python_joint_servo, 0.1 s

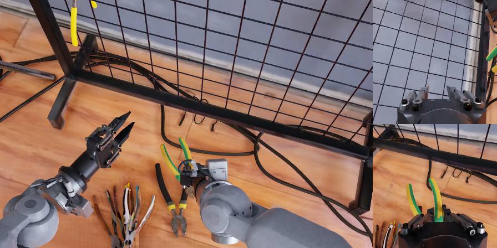R joints -22 67 -51 85 87 -15 44, 493 52 155, 55 30 -78, 26 -95 -18, 15. L joints 60 -39 9 -90 34 -4 -20, 530 196 302, 87 -47 -15, -25 -15 -96, 36. Camera 122 15 1254, 40 5 -92, 12 -99 0
right.servo_j([-0.383, 1.168, -0.888, 1.489, 1.517, -0.269, 0.777])
right.gripper.move(0.015)
left.servo_j([1.050, -0.677, 0.153, -1.570, 0.590, -0.078, -0.349])
left.gripper.move(0.036)

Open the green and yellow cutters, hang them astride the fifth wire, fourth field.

right.servo_j([-0.343, 1.137, -0.901, 1.504, 1.482, -0.294, 0.692])
right.gripper.move(0.000)
left.servo_j([1.043, -0.707, 0.209, -1.520, 0.762, -0.043, -0.432])
left.gripper.move(0.037)
